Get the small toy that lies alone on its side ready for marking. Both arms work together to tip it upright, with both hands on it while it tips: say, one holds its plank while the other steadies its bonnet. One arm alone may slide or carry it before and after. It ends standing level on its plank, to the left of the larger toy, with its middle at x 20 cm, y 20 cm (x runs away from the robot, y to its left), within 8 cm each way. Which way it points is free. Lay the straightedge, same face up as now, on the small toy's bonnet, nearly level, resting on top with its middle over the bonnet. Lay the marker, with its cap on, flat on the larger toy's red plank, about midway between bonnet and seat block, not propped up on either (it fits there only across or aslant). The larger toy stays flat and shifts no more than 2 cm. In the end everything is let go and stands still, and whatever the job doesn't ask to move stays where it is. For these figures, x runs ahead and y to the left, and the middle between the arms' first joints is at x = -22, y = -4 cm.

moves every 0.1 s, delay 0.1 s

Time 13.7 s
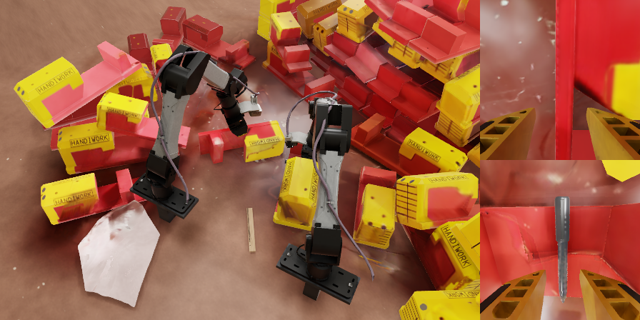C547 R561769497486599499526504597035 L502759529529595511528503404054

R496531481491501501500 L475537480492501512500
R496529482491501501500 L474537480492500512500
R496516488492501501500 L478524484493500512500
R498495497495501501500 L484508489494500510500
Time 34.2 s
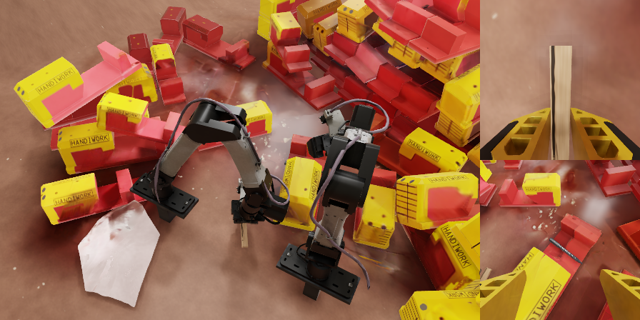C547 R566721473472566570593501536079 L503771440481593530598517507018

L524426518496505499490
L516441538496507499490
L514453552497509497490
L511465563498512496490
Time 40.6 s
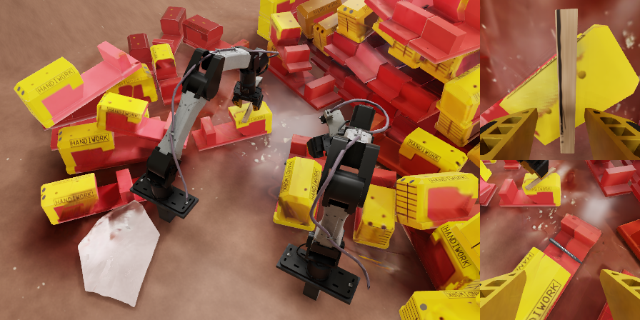C547 R566721473472566570593501536079 L508747552503599517595502468049

L460421484508499495508
L459441481505499497507
L465454482504500498500
L479468489503501498500
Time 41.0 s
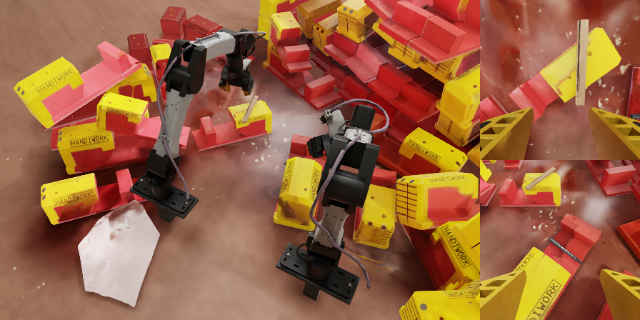C547 R566721473472566570593501536079 L496729546506598521595501469059

L490476494503501498500
L495480499503500498500
L496482499503500498500
L496481500504499498500
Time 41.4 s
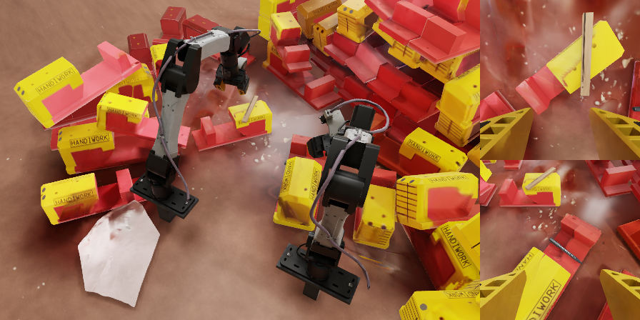C547 R566721473472566570593501536079 L494728545506598520595501468059

L496481500504499498500
L497482500504499498500
L498487501503499498500
L498495500
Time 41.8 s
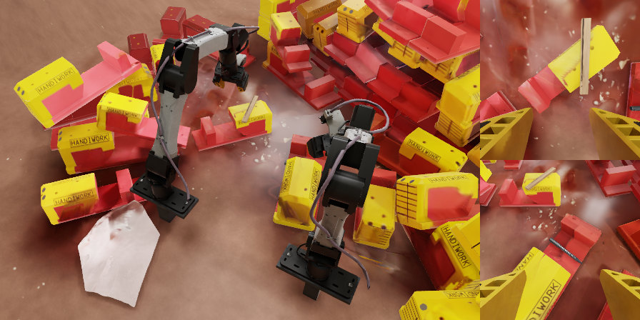C547 R566721473472566570593501536079 L494723545508597524595500468059

hold
L500502499
hold
hold
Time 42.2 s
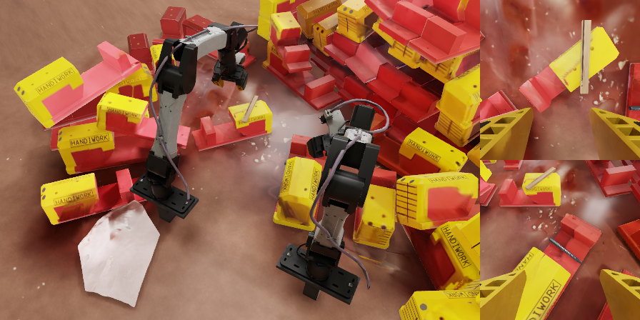C547 R566721473472566570593501536079 L493723545508597524595500469059

hold
hold
hold
hold
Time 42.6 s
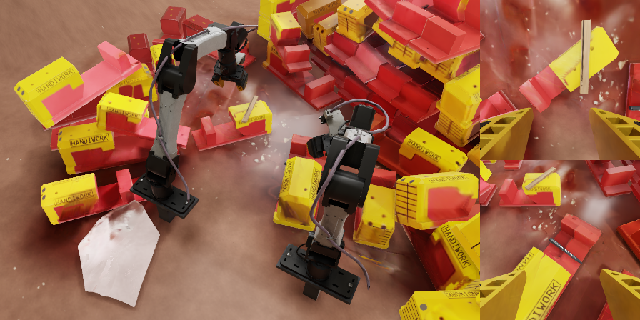C547 R566721473472566570593501536079 L493723545508597524595500469059

hold
hold
hold
hold
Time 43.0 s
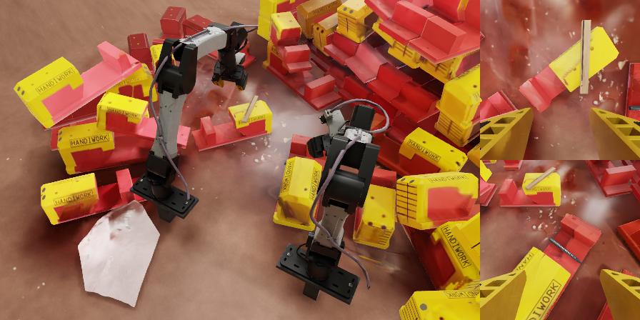C547 R566721473472566570593501536079 L493723545508597524595500469059

hold
hold
hold
hold
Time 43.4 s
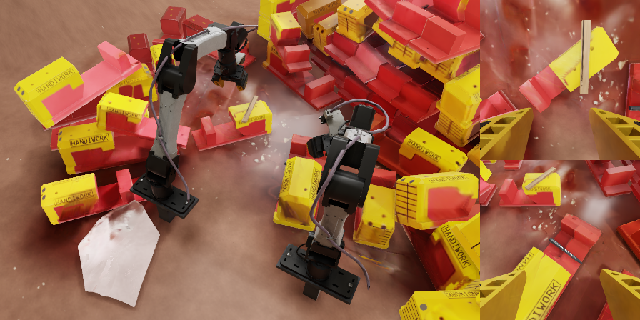C547 R566721473472566570593501536079 L493723545508597524595500469059

done
